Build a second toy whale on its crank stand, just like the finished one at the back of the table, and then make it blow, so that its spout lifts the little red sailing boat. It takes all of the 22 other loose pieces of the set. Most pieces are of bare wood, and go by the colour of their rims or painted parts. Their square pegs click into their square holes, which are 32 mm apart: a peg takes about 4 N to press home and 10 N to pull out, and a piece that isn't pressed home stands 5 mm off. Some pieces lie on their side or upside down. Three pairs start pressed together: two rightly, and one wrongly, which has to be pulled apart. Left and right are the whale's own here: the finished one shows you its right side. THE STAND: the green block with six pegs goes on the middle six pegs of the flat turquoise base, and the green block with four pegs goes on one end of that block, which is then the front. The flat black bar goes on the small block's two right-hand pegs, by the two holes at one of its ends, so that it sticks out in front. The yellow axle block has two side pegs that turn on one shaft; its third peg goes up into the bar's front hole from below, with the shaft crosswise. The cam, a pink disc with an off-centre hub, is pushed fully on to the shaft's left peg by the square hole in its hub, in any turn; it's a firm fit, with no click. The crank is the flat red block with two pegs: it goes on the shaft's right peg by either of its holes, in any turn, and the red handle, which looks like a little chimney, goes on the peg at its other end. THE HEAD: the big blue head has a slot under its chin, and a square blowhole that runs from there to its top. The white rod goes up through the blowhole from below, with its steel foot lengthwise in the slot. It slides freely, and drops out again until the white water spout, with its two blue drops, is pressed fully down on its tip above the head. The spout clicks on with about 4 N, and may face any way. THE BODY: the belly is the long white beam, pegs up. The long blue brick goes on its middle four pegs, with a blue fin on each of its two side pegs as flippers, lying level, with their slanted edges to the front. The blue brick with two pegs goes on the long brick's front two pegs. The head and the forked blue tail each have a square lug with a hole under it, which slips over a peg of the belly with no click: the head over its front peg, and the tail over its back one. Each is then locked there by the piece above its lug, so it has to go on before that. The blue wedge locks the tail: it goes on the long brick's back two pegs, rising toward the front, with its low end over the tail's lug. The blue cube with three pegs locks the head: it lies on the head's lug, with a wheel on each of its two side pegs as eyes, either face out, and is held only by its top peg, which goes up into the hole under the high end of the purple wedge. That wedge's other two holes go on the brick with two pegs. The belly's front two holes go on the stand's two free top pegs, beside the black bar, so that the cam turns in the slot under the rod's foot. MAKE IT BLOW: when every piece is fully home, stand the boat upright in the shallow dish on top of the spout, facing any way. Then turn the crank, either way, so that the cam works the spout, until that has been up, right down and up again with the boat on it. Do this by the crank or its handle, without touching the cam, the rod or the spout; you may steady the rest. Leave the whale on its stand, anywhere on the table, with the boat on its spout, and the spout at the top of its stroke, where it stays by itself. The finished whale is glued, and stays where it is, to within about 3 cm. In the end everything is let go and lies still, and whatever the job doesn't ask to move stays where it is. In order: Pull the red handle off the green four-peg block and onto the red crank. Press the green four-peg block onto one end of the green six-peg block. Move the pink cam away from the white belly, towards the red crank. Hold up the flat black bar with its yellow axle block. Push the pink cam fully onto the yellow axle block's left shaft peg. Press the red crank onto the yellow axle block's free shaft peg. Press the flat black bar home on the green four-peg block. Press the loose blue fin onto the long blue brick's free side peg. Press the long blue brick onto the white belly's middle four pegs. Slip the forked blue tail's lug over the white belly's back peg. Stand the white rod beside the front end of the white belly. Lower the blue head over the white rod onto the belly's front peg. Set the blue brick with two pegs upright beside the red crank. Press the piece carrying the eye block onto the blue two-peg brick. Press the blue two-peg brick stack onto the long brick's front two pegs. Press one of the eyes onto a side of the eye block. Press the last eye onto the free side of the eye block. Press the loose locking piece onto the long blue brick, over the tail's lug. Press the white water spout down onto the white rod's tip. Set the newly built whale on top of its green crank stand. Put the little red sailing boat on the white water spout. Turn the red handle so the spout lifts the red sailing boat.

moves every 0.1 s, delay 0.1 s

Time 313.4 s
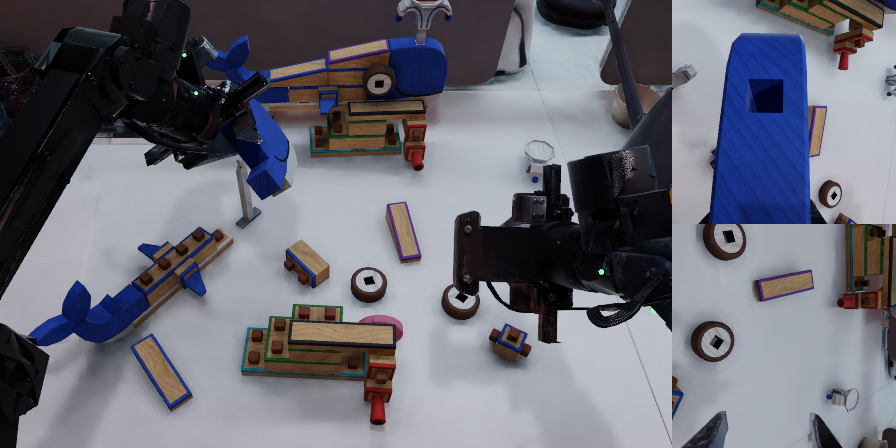C550 R549628348477573564509436576040 L473622386544576547584446508030

R521506495496519511500 L492502508512516510490
R521505495496520512500 L492501509512516511490
R521505495496520512500 L491500510513516511490
R521505495496519511500 L491498510513516511490
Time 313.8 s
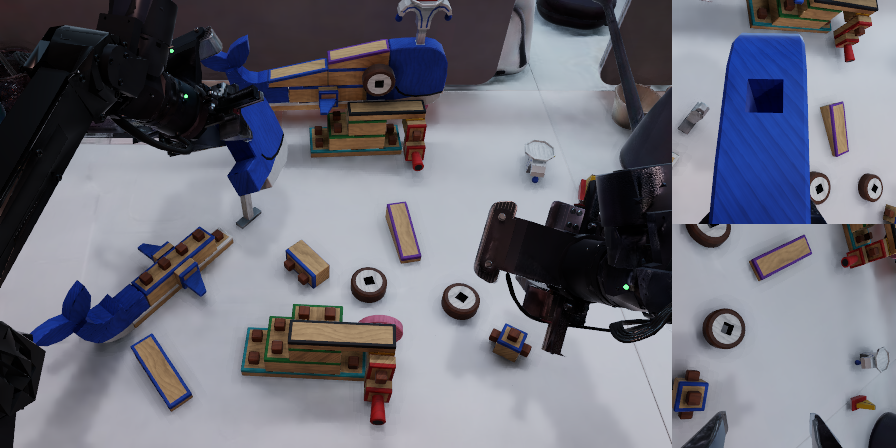C550 R556630346481574565535443575040 L470622388544575550589459483030

R521506494495519511500 L491500510512516511490
R520507493495519512500 L491500510512516511490
R520507492495519512500 L491503509512516511490
R519508492495518512500 L492504509512515511490
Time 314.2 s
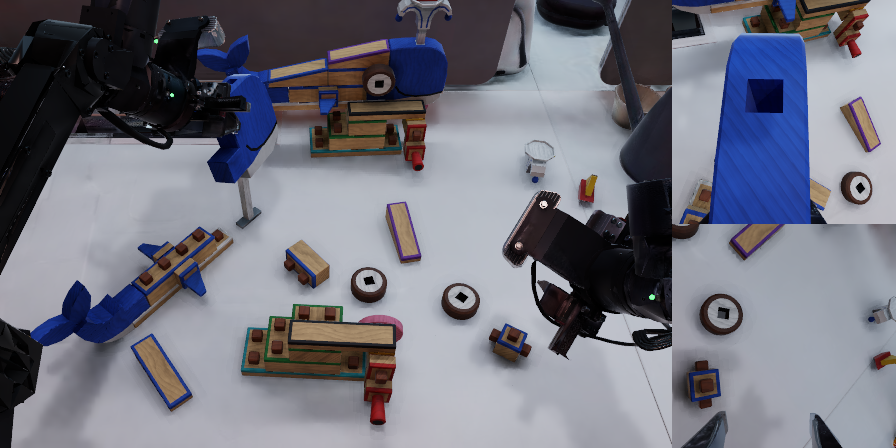C550 R563631344485575565559454566040 L466621391543573552589475461030

R519508493495518512500 L492502509512515511490
R519508493494519512500 L492499509513515511490
R520507492494519512500 L492499510514516511490
R520507491495518512500 L494507507510511507490
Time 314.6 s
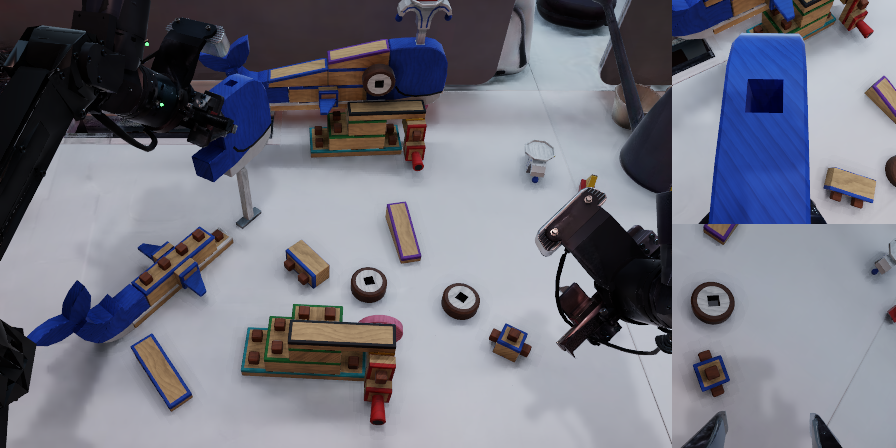C550 R570633342489576563578468553040 L463623394543573554582494443030

R519508491495518511500 L496513504505506503490
R519508492494518511500 L498507504503502500490
R519508492494518512500 L500500504
R512506494496512508500 L502495503
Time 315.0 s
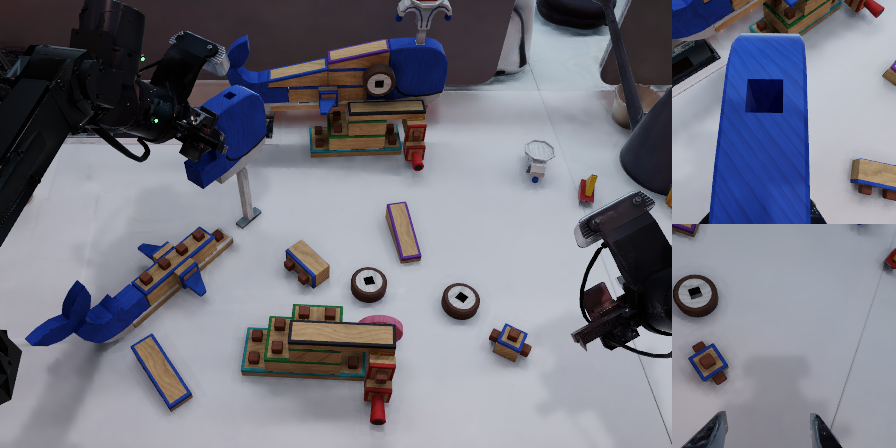C550 R577635339492579561592482535040 L461627394542573554579499439030

R510505495497511507500 L502495502
R511506494497511507500 L501497501
R513506494496512506500 L502497501
R508505496497508504500 L501497501
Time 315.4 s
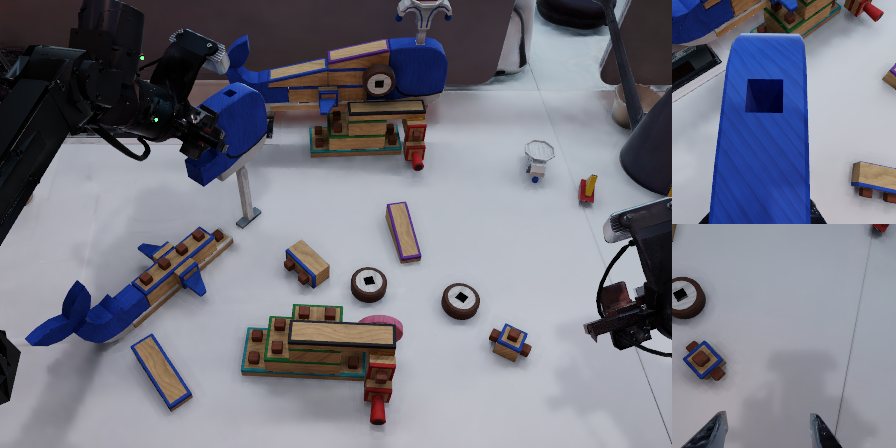C550 R580636338493580560597491523040 L461626395543571555579499439030

R507504496497506504500
R508504497498507504500
R509505496497508504500
R509505496497508504500
